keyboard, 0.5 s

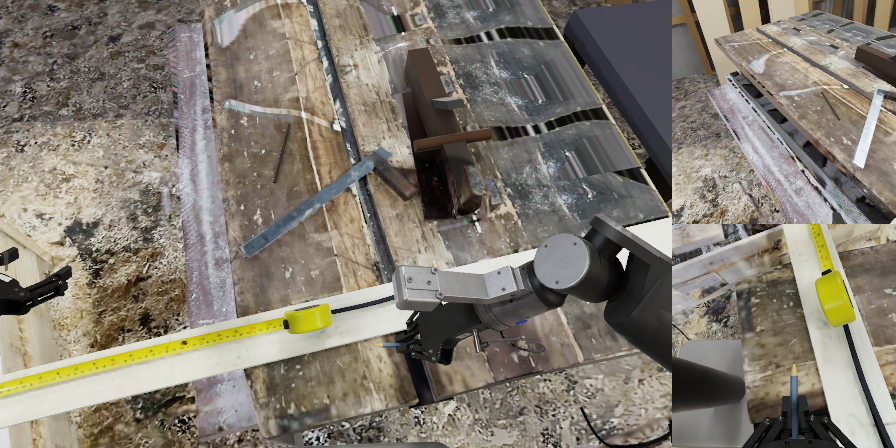R 94 670 181, -60 79 -10, -4 9 99, 6. L -370 552 245, 27 57 78, 94 2 -34, 70. Camera 758, 0 88 48, 100 0 0

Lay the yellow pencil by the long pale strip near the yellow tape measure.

R> a36 f1 s33 i5 q8 l7 x6
